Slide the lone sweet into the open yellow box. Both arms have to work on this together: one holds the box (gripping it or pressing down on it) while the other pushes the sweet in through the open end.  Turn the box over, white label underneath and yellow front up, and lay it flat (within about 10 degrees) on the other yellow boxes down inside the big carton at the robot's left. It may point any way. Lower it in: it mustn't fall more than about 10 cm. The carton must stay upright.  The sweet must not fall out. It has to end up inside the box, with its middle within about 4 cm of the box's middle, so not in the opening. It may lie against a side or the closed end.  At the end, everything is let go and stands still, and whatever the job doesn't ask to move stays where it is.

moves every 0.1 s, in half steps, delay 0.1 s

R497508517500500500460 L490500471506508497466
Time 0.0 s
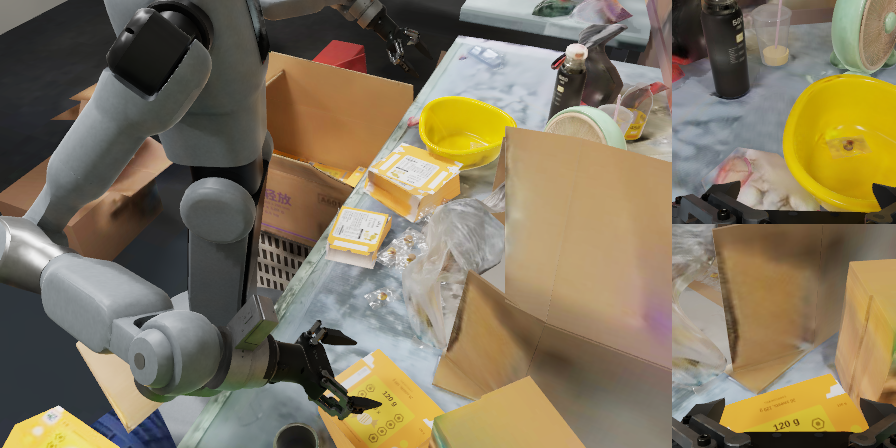C543 R513684370578556526531500405102e384655406 L560689597572560464455501411102e417648608

R495514536500500500460 L479500443509518494466
R493518548500500502460 L473500424511524494475
R496512533498500502471 L482500448507516495493e483478509
R496512533498500502483 L482500448507514495500e484476511
R495514538500500500492e479488520 L476502439511518494500
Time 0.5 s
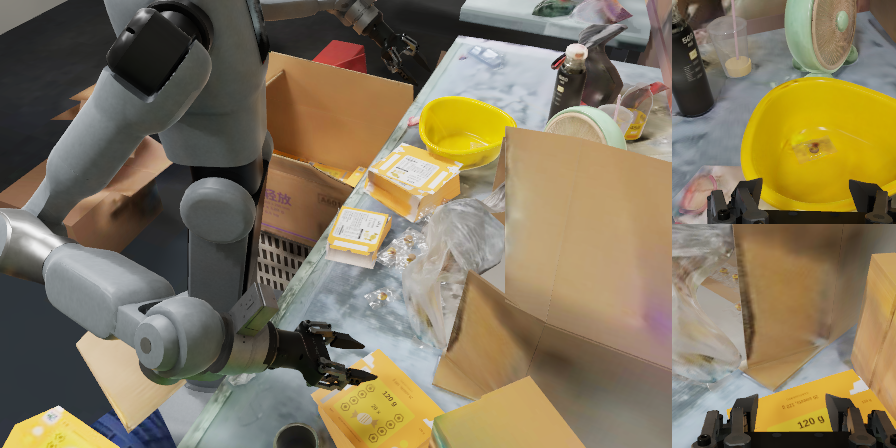C543 R512687378578558525530500405047e381655411 L555689585570559459443511418069e413645608

R493518548e476484523 L473500424511524494500
R494514534 L482498448507516497500
R496512533500500502500 L482498448507516497500
R495514538 L478500437511520494500
R493518548 L474500426511522492500
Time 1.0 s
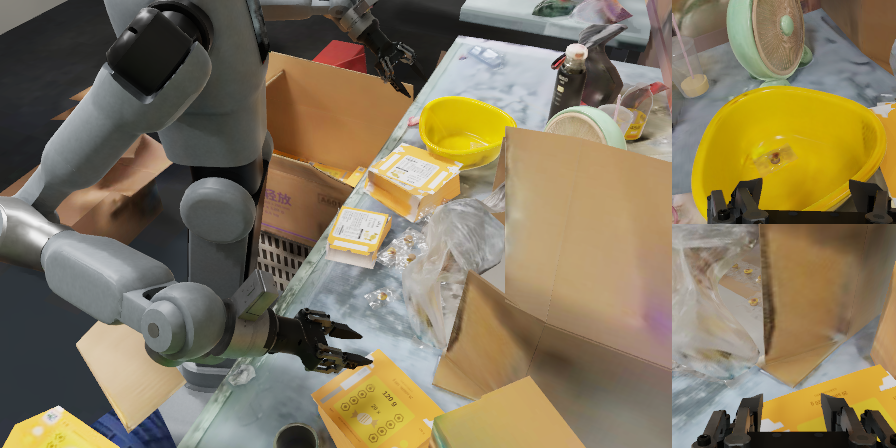C543 R511691387578558524530500405045e377653416 L550689570565560453431521430069e411642609

R496512533e479480506 L482498448507514495500
R496510533498500502500e478474500 L482498448507516495500
R491516540 L478500439511520494500
R493518550 L474500426511522494500
R496512533 L482498448507516495500
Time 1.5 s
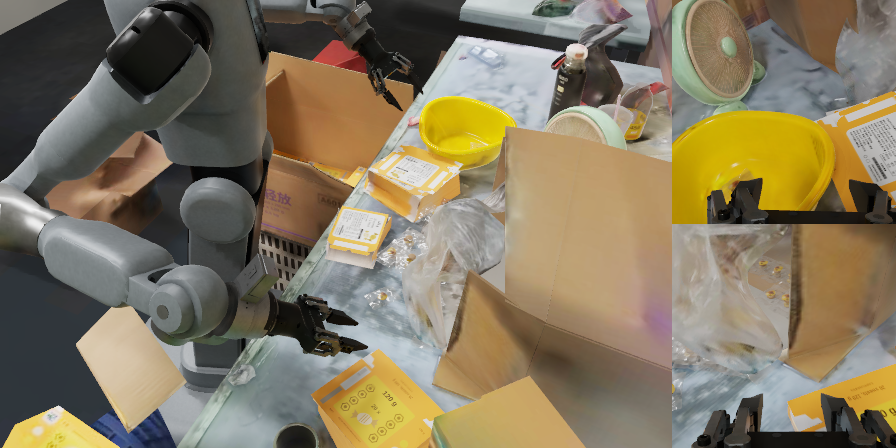C543 R510695396577559524530500404045e373649420 L545689555561561449423530444069e410639611

R496510533e481474496 L482498448507516495500
R495514538e477466494 L478500439511518494500
R489520551501498504500 L471498422511524494500
R494512534 L480498447505516495500
R496510533 L482500450507516495500
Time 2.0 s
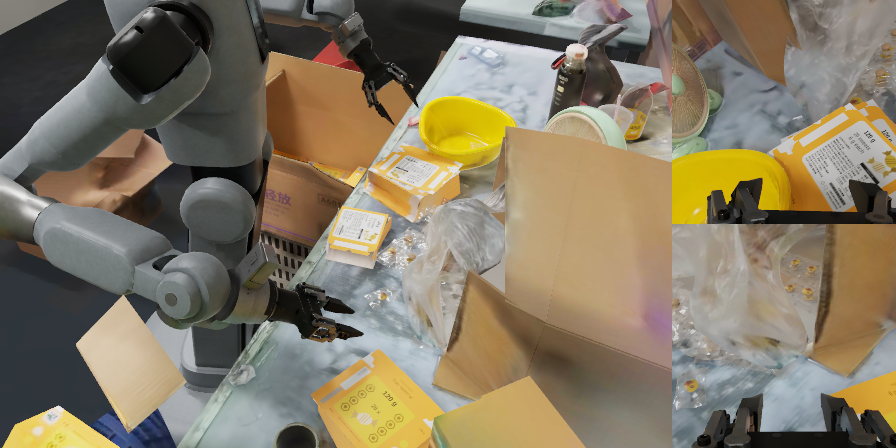C543 R508698405577559524530500405045e369644422 L540689541556562444417538459069e413636614

R495516538e482472493 L481504441511518494500
R495518550500500502500e480466490 L475502423511522492500
R493514536 L484500448505516495500
R499512535 L484504450506516497500
R501518536e492484489 L484510440511520494500
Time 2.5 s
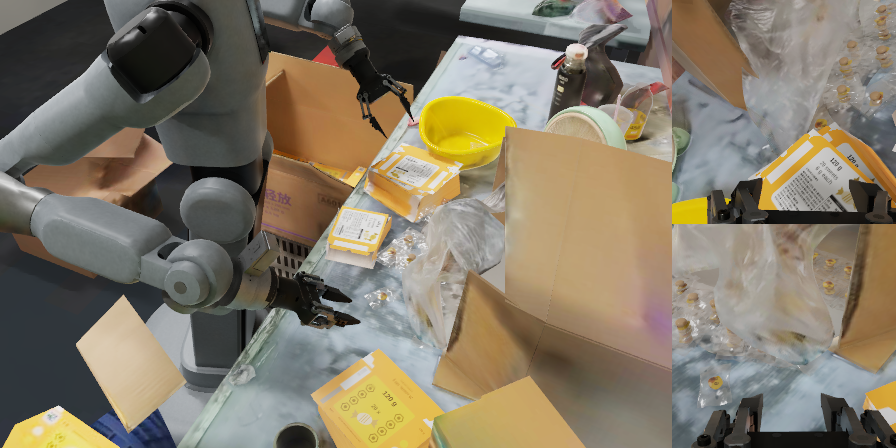C543 R508702412576560523529500404045e366641422 L536691529551563442414544473069e418635617

R503520548500500500500e493482485 L478512425511522492500
R499514535 L484506450507514495500
R502514534 L485510452507516497500
R507520535498500502500 L487516441509520494500
R511522545e506504480 L482518428511522492500
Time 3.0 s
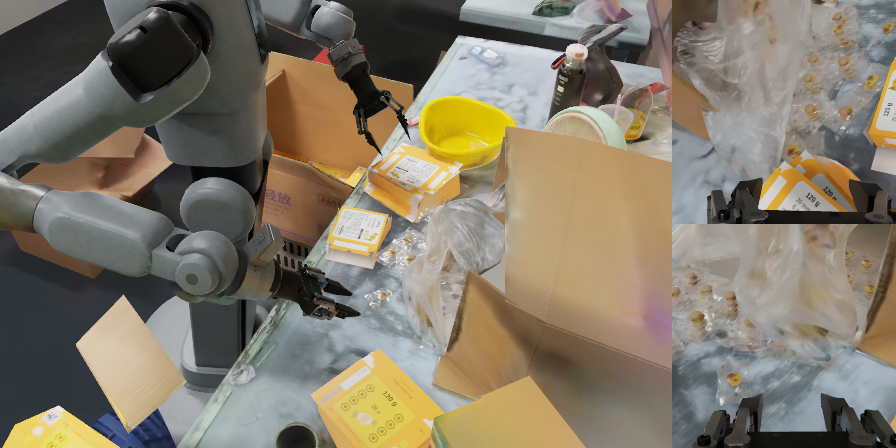C543 R508707422576562522529499404045e366639421 L532694514544566439414551493069e431637620

R510512531e505496471 L487512452507514495500
R508516531 L487514452506514497500
R512524532498500502500 L487524443509518494500
R517528537 L485528432511522494500
R513518526e513512483 L489520453507514497500
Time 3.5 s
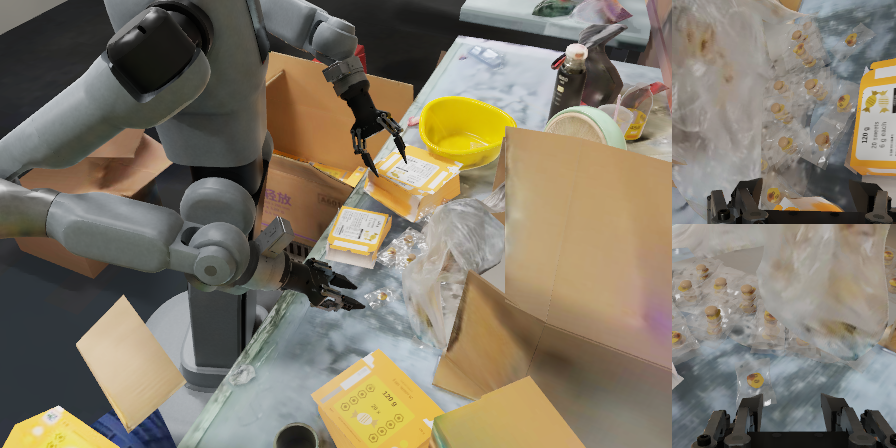C543 R512712430575562522529499404045e368642419 L528699499539569439418556511069e443645617

R513520524e514512479 L493518452507514497500
R516526530500500502500 L489528443511518494500
R519528535 L488528435509520494500
R515518524 L489522455506514499500
R510516519500500502500e513514485 L495518464506512497500e516534464
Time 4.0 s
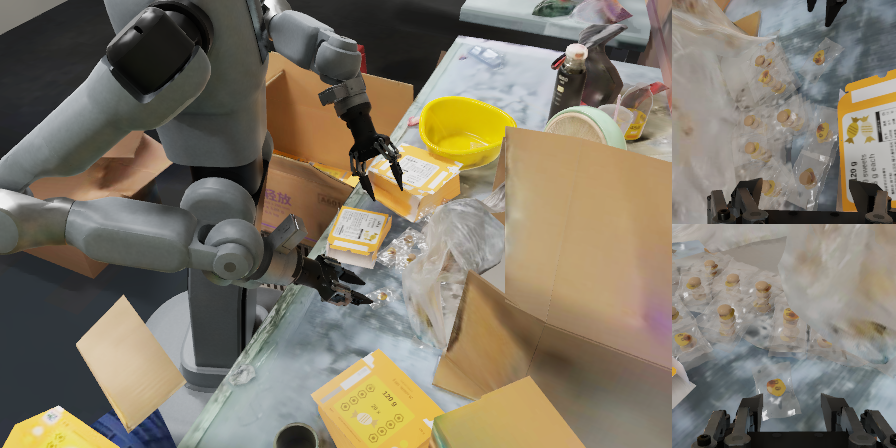C543 R515717436575563522528499404045e372647417 L526704487533572439423558526069e453655609

R509516517e515512483 L496518466507512497500e514534465
R510516519 L491516465506510499500
R509514515 L497512472504508497500
R506510511 L494512479504506497500
R506508509 L495510485504506499500
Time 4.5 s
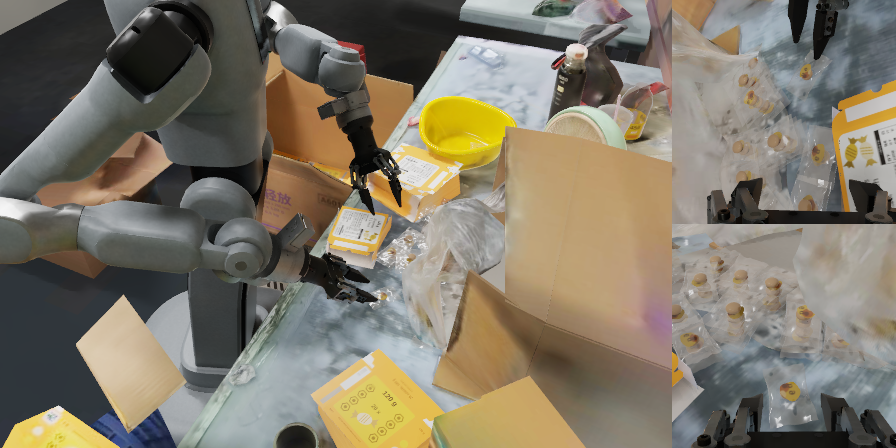C543 R518720440574563522528500404045e374649416 L525708480530574440427559535069e457661603

R503508507498500502500e509504484 L497508486
R503508506e509502482 L500506488502504498500e497514484
R503504507 L496508489e495514485
R503504506 L496508491502502500500
R503506504 L498508490502504500500
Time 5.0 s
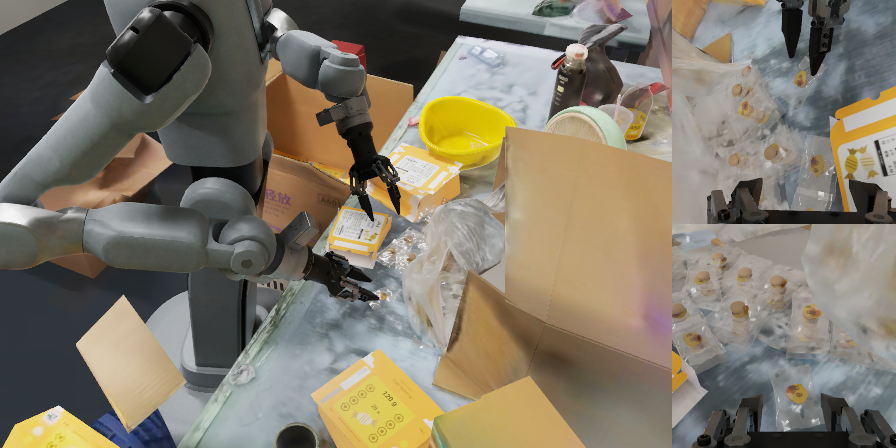C543 R519721441574564521528499404045e376651414 L524709477529574440429559538069e458663600

R503506504 L499504492
R500504502 L500504498
Re502498491
Re502498491
hold
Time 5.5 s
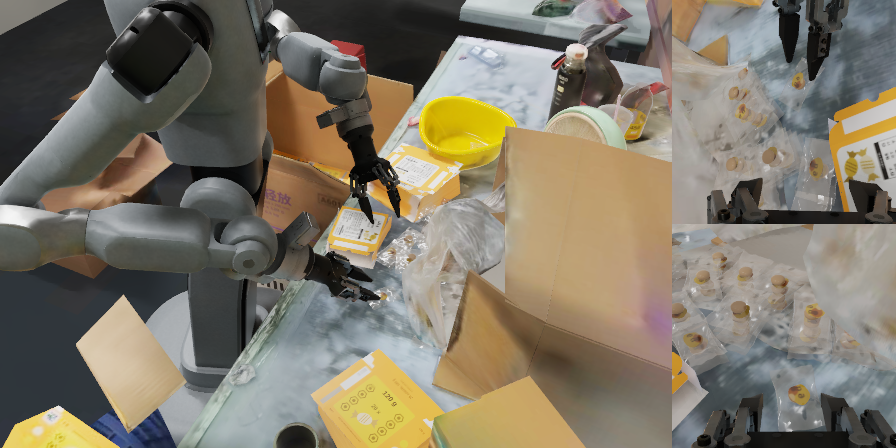C543 R519722441574564521528499404045e376651414 L524709476529574440430559539069e459664599

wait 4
R504502499 L500502498
R508504499 L501504496
R512504498 L501504496500502500500
R508504499
R508504500 L502504500
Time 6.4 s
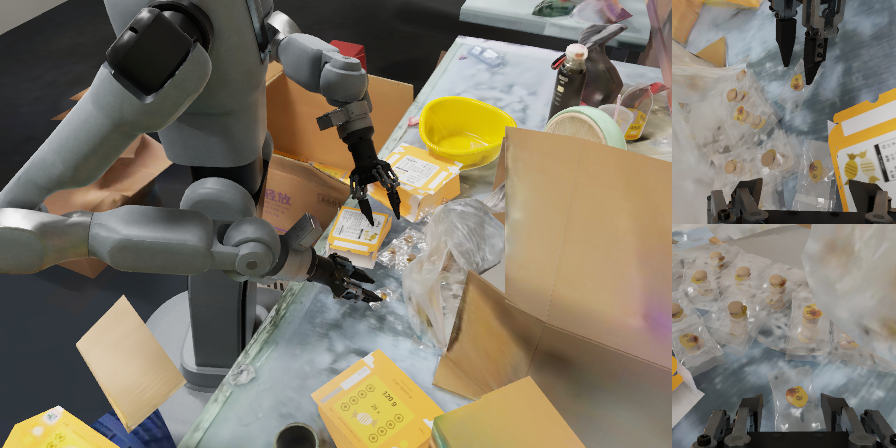C543 R520722441574564521528499404045e378652413 L524710475528574439430559540069e459664598

R508506500500498500500 L502504498
R510506500e513508483 L501504496500502500500
R508504499e509504484
R508502499 L502504500
R510504500500498500500 L500504498
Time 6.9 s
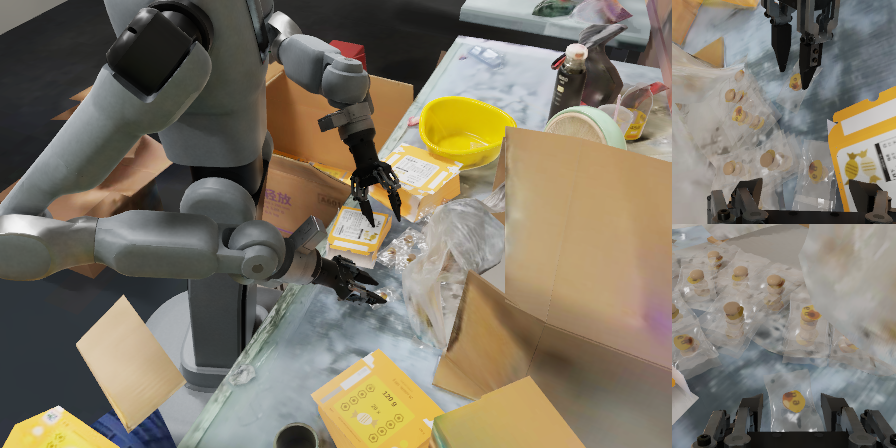C543 R522723441574564522529499404045e380654411 L525711475527575439430559541069e460665598

R510506500 L501504496500502500500
R508504499 L501504496
R502506502 L502506500
R500510502 L498510500
R500510502 L500510500
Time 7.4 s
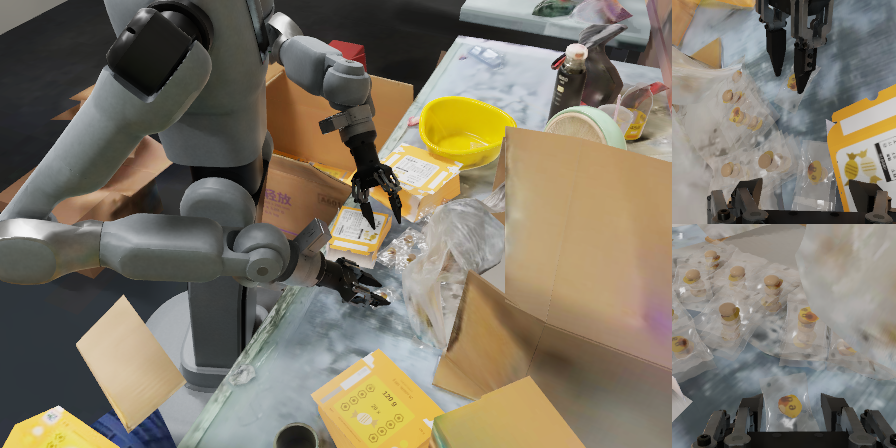C543 R524725441574564522530499405045e381655410 L525712474527575439431559542069e460665598

R500508500 L498510500
R500506500 L500508500
R500508500 L500508500
R502508502 L500510500
R502508502e506502491 L500510500
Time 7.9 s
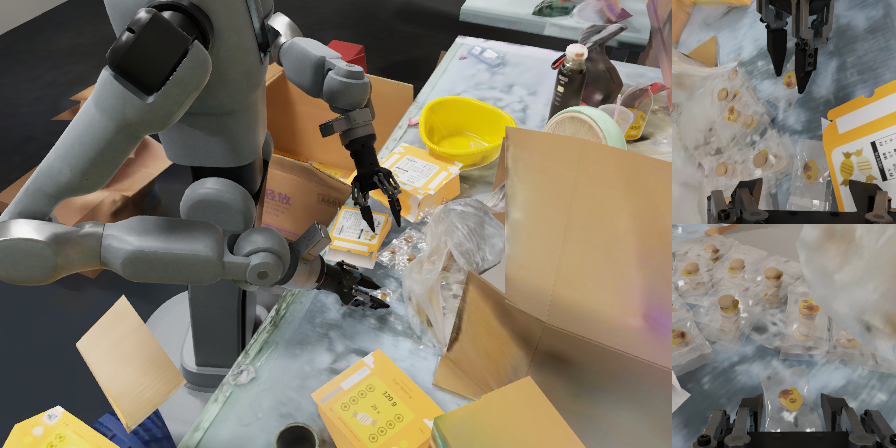C543 R524727441573564522530499405045e382655410 L525714474527575439431559542069e459665598

R502508502e504500489 L498510500
R500500500 L500500500
R500500500
hold
hold
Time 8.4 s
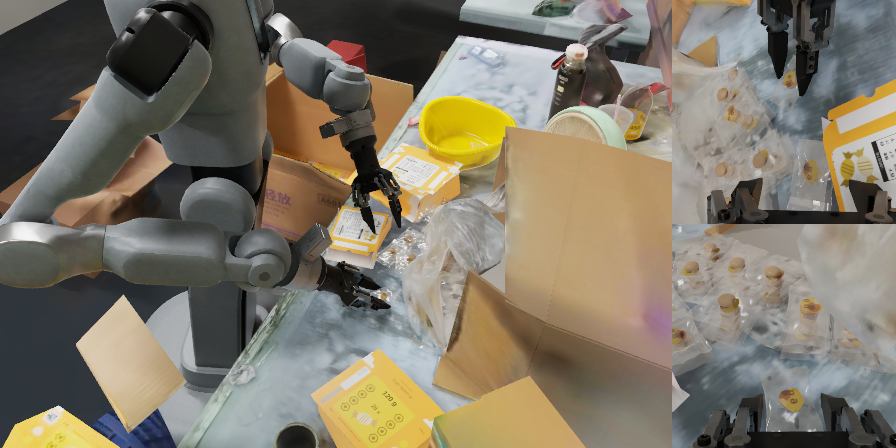C543 R524727441574564522530499405045e383655409 L525715474527574439431559542069e459665597

R500500500500500500482 L500504500
R500500500500500500482 L500506500
R496490503500484502487 L500504500
R493480507498466502500 L500504500
R496482499496460501500 L500504500
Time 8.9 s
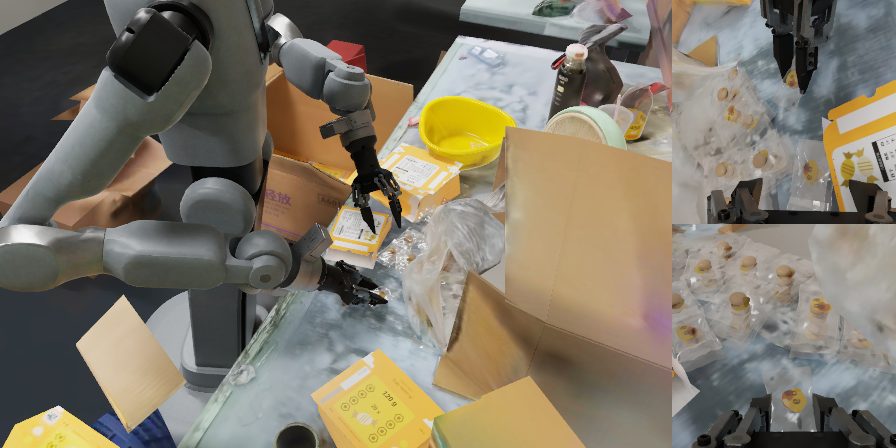C543 R523726442570565531541500409032e385654402 L525715474527574439431559541069e459665597

R494488503496460503500 L498504500
R492498501494460503506 L498504502
R493498503496460501500 L500504502
R489502506496460503500
R487502507494460503500
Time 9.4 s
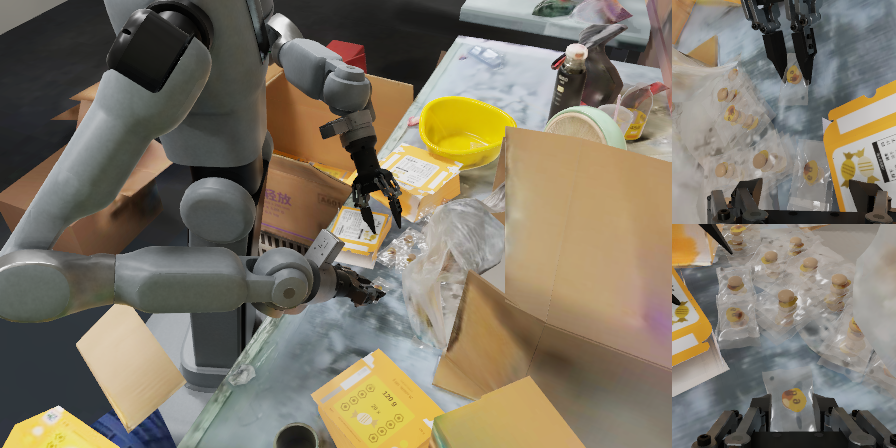C543 R519725445553567552571500429032e397649383 L525715474527574439431559541069e459665597

R489500508496460503500 L500504502
R489500508496460503500 L500504502
R491502506494464501500 L500504502
R491500506496468501500 L498504502
R491500506498474500500 L498504502
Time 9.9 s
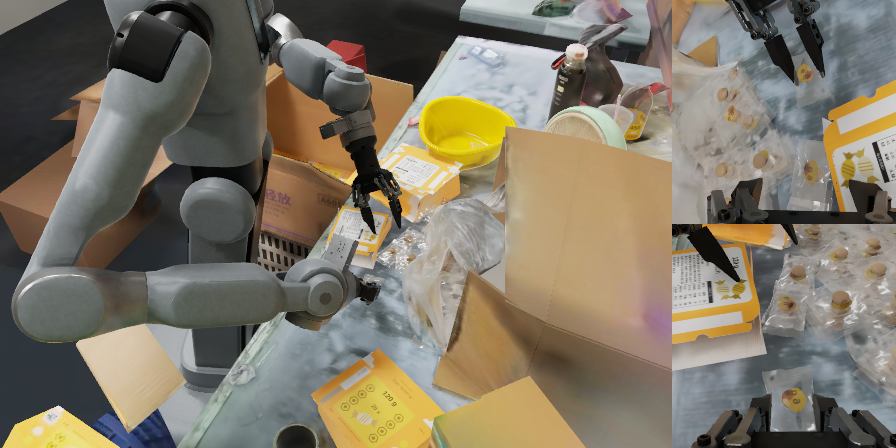C543 R516725448531570565590500457032e410646372 L525715474527574439431559541069e459665597

R494502503496480499500
R493502505496480501500
R491500508498478500500
R495498505498480500500
R496500503498488500500
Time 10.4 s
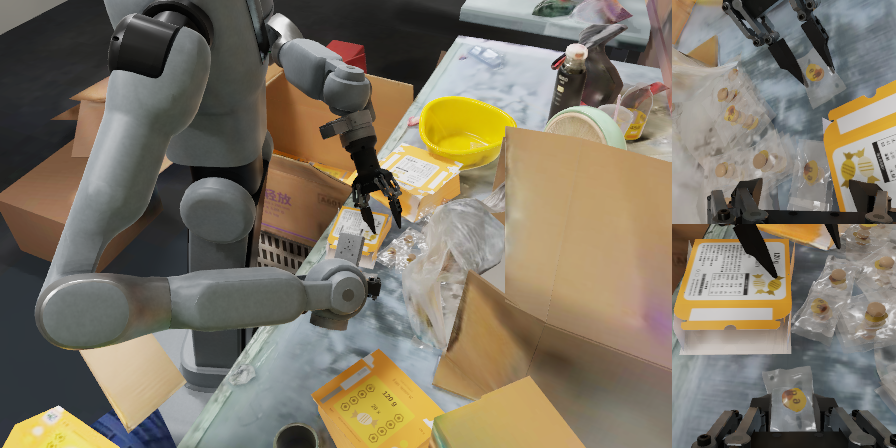C543 R513725449519571568597499474032e418646369 L525715474527574439431559541069e459665597

hold
hold
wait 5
R491500504498484500500
R483500509496466501500
R488498510496462501500
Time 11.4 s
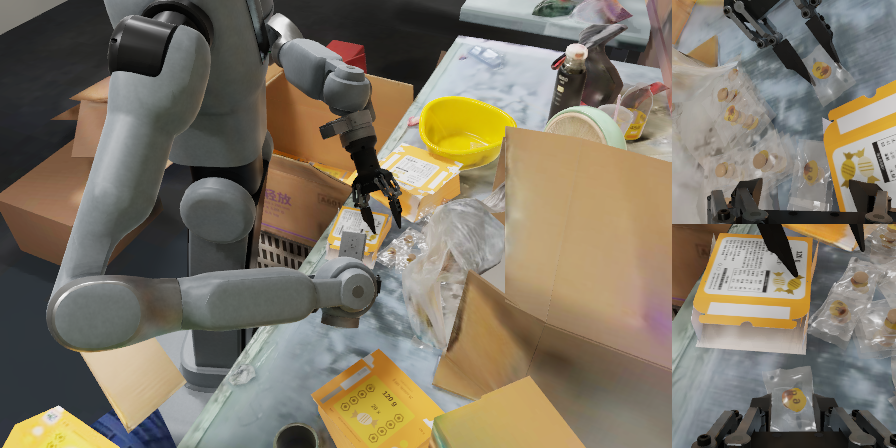C543 R511725450509573568599499488032e423647368 L525715474527574439431559541069e459665597

R488498512496462501500
R487500515498462498500
R489498516498460498500
R488498514496460499500
R493498516498462498500e571500499
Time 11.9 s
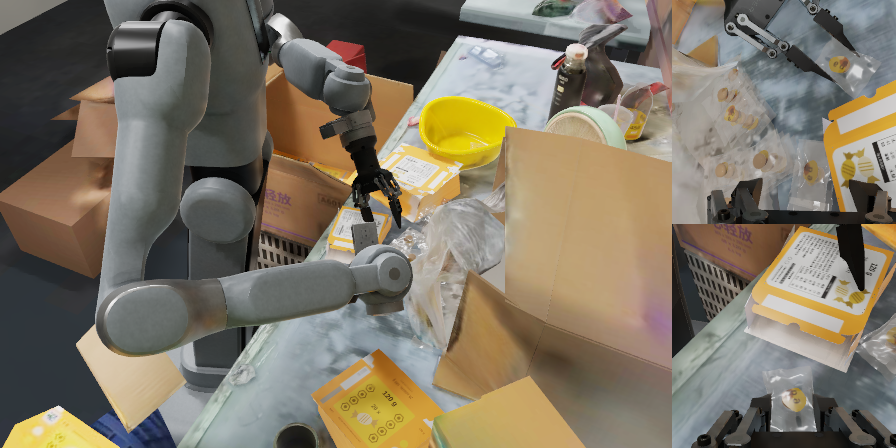C543 R506725453485575564597500524032e438651369 L525715474527574439431559541069e459665597

R492498514498462498500e573492496
R489500508496460499500
R490498512495460497500
R491498516497460496500e567498510
R492498514498460498500e571488507
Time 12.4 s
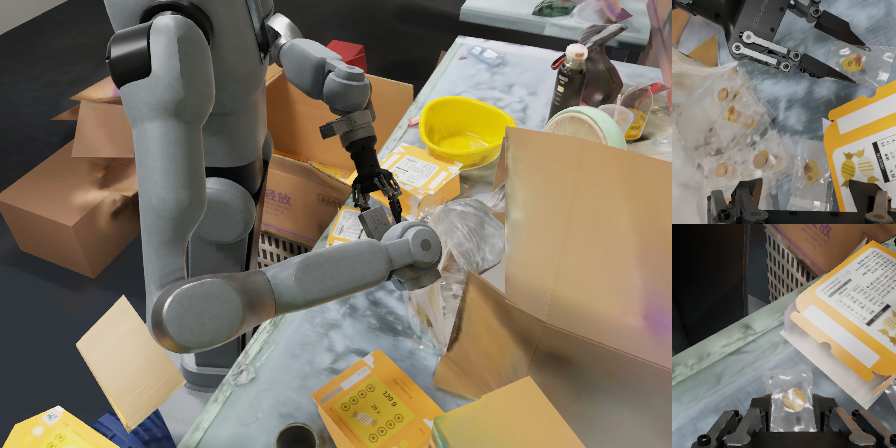C543 R503725455465577553583499556032e454651371 L525715474527574439431559541069e459665597

R491500508496460499500
R492504510497460496500
R493508507497460496500
R497506505498478498514
R501504504500494500510
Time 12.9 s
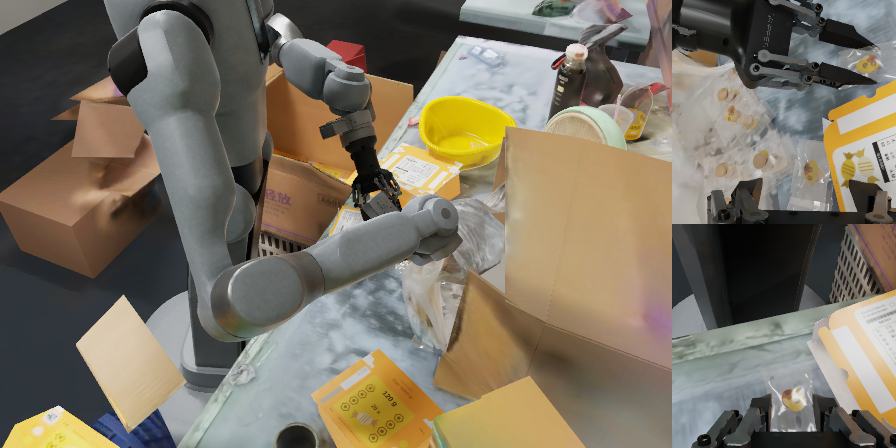C543 R501726456452580537561500579034e469646371 L525715474527574439431559541069e459665597

R500488502504508501507e512462477
R501474504506514501500e505448464
R500482490506524501481
R497494494511532504481
R491502487511536506486
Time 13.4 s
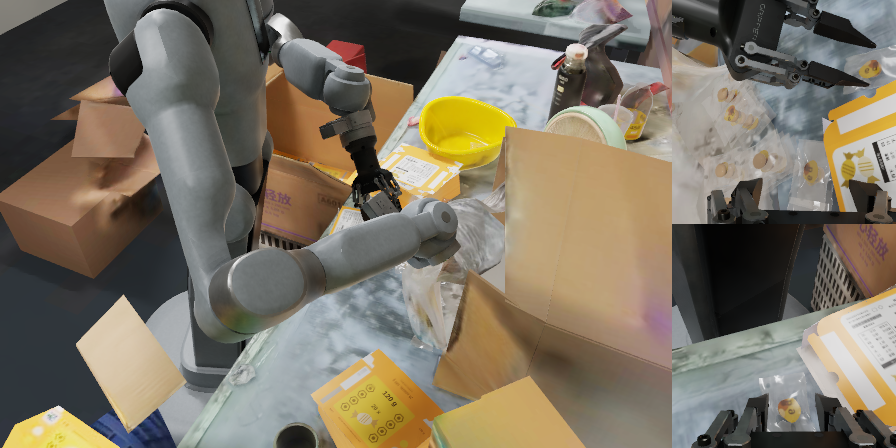C543 R501723456458576549573496568026e467638365 L525715474527574439431559541069e459665597

R494500491511536504500e448466463
R494500491511536504500e449464465
R492502489511536504500
R490502490511536504500
R492500489511536504500
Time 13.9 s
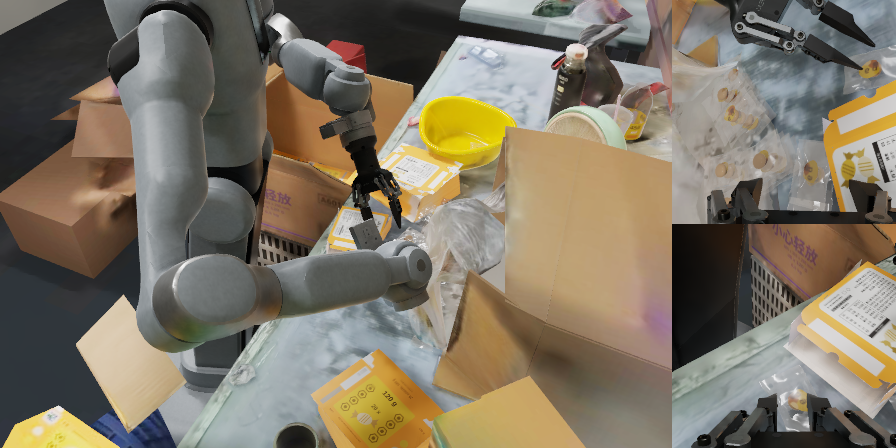C543 R500723454475569568591493540023e454631358 L525715474527574439431559541069e459665597

R492500491513536504500
R492502489513534504500
R490502490511534506500
R494500491511536506500
R492500491513536504500
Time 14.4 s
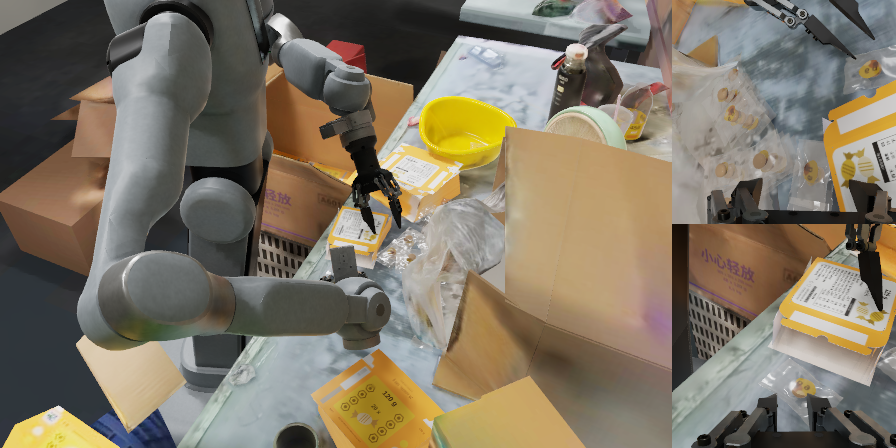C543 R500723452498560580599493508023e442623354 L525715474527574439431559541069e459665597

R490502490513534504500
R488504490511534506500
R490502492511536506500
R489516498513534506500
R490530502513534506500e477516506
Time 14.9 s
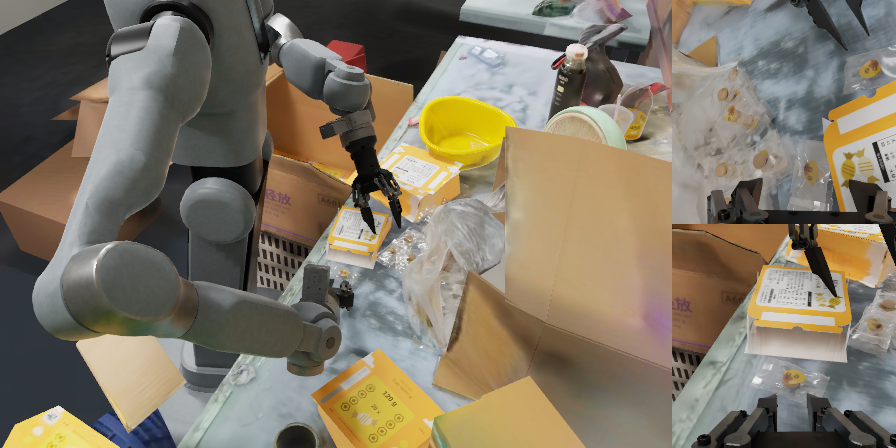C543 R500724449523551583597497476023e435619352 L525715474527574439431559541069e459665597

R497526519511520502500e484532511
R505512536510506500500
R519500547511502496500
R518498550511500496500
R518498552515500495500
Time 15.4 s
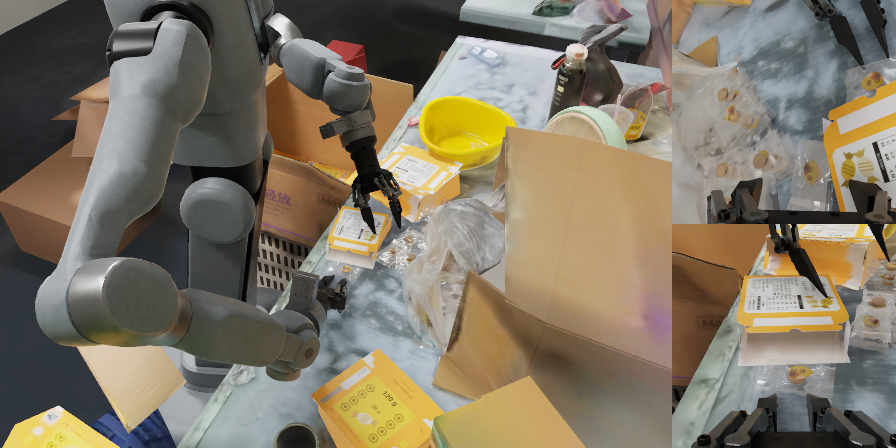C543 R501727458530543585595499467023e434627356 L525715474527574439431559541069e459665597

R520496553517500493500
R522500561521502492500
R523500569525502491500e498580543
R516504550517500495500e493562536
R516506544506502499500
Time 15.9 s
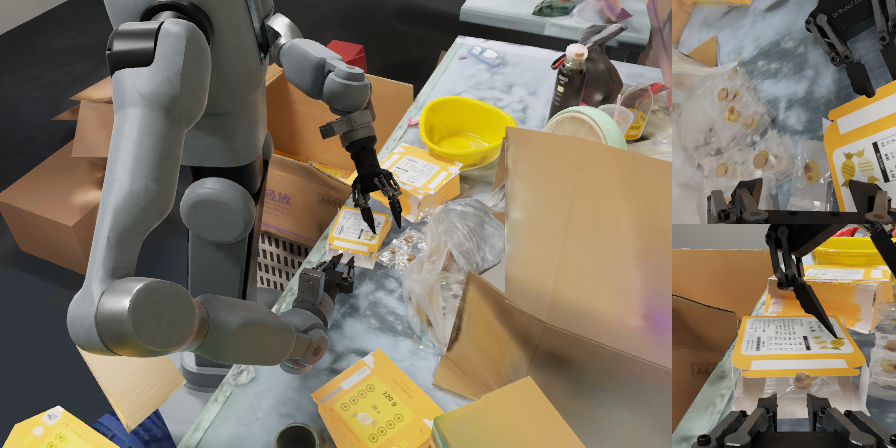C543 R506726472532525591595499468023e435640362 L525715474527574439431559541069e459665597

R521504547
R517502546
R508502531
R493502485
R482500450496500503500e475476486 L498504500
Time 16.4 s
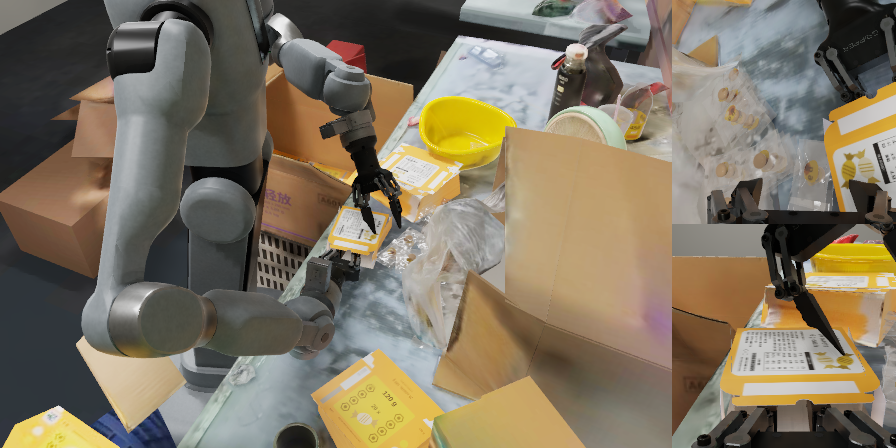C543 R509726479532525591594498467022e435645364 L525715474527574439431559541069e459665597

R482504446e473476485 L498504500
R488498445494502503500 L506500499
R480494439493500503500 L513494495
R478492427491500504500 L519492492
R488492458 L513492495
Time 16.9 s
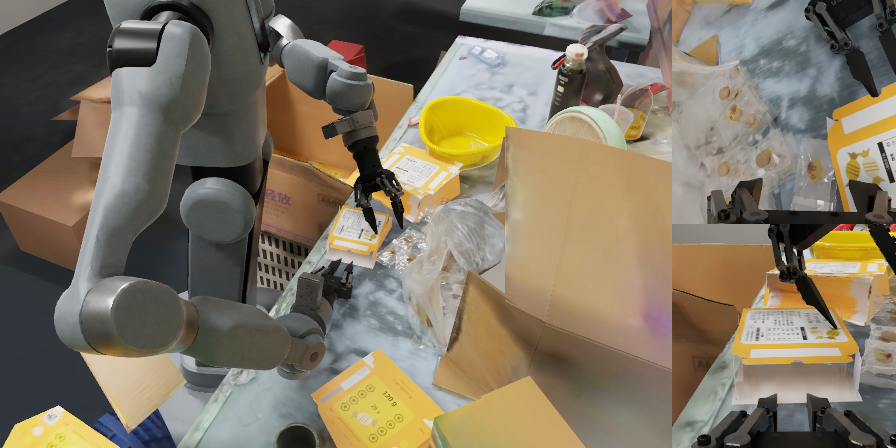C543 R504726462531531590594499467022e431635359 L527714473527575439431559542069e461666596

R488476468491500504500e482454481 L521498494
R487458462485500505500e482426471 L533504492
R487452454482500503500 L539504491
R492468477492500501500 L526518495
R496486499 L512528498
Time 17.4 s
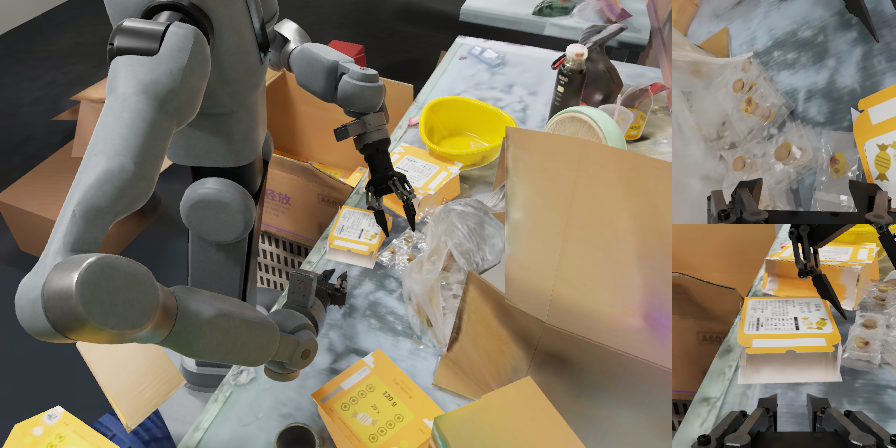C543 R501719453530542586595498467022e429622354 L533715471527575439431559542069e464667594

R499496504 L483522509
R501498504 L459508518
R501498504 L445498523
R501498504 L443500523
L443502523
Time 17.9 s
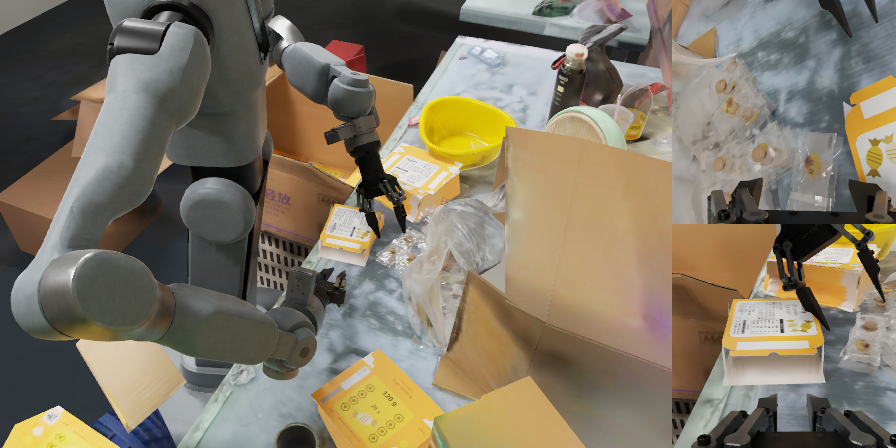C543 R501719453530542586595499467022e429620353 L525718474527574439431559541069e459665597

L449500520
L462500513
L483492505
L500484500
L502478500497502496500
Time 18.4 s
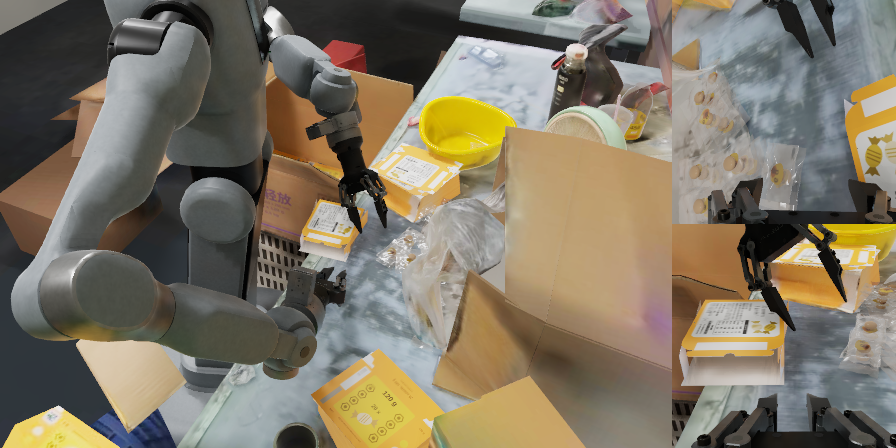C543 R501719453530541586594499467022e429621354 L518717477526575439430558542069e453662602

L502476500495502495500
L496482503497502496500
L498482502497500496500
L498482500497500494500
L498484502
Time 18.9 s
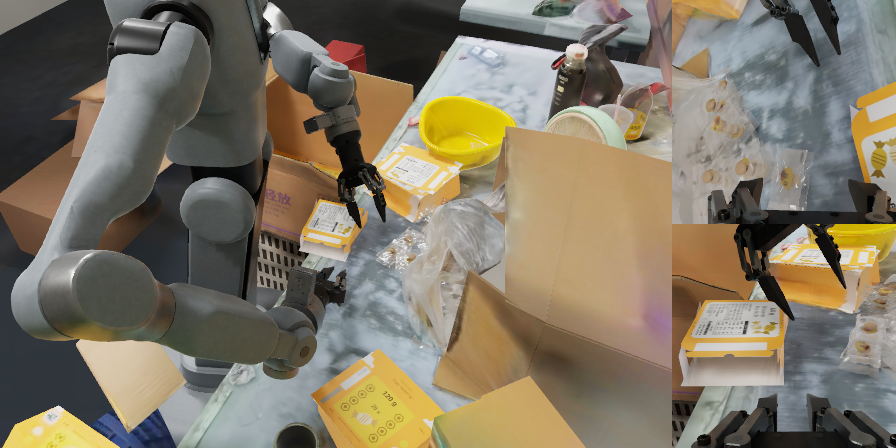C543 R501719453530541586594499467022e429621354 L518713477528572437433562541069e453660604

L498484502497500496500
L500486502
L500492500
L502494500
L502496500
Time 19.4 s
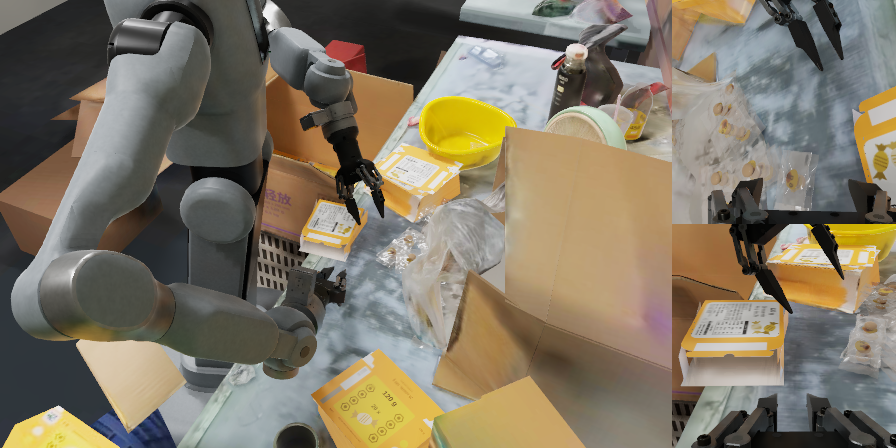C543 R501719453530541586594499467022e429621354 L517711477529571436434563540069e451657607

L502496500
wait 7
L479498520495502493500
L457498541491504487500
L438502550492506489500
L442496548490506490500
L442498550491506487500
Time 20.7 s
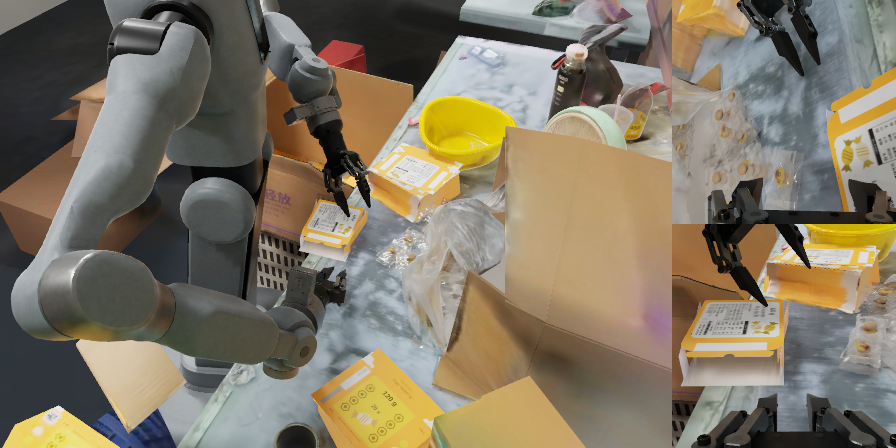C543 R501719453530541586594499467022e429621354 L508710486534563430441572537069e444643618

L442500550491506487500
L440500546492506489500
L440502550492506489500
L440504550492506489500
L445520551491506487500
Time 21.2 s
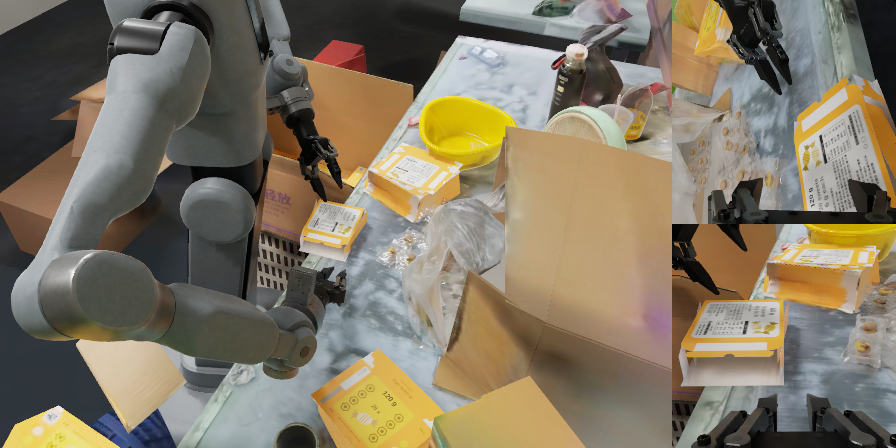C543 R501719453530541586594499467022e429621354 L495708498538552423453582532069e442622629

L447532551489506484500
L457536543494504491500
L477556529497504493500
L493564516489506486500e449558477
L495562517494502491500e455552480
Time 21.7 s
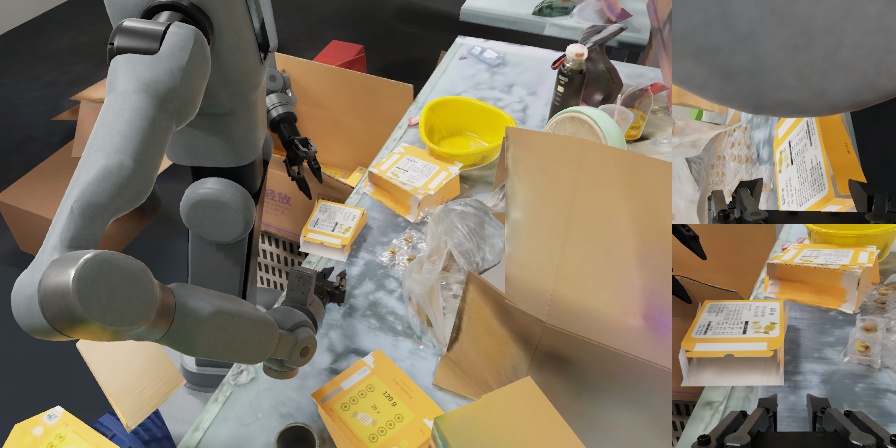C543 R501719453530541586594499467022e429621354 L487716504539538416466591525069e440619629

L507558507499500494500
L515544483494504491500
L523532469497502494500
L527518460
L529502448
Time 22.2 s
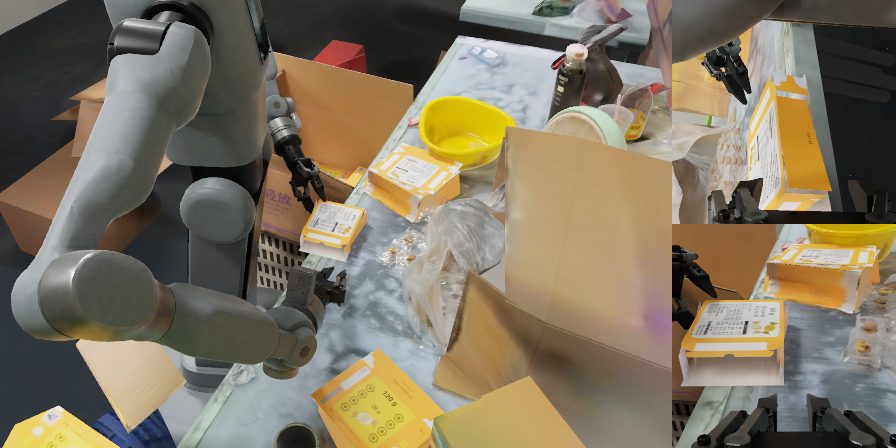C543 R501719453530541586594499467022e429621354 L492726500540535416470592524069e433632623

L526498444
L514494467498500500480
L504488487498500500480
L498480498500500500462
L502470498500500500472
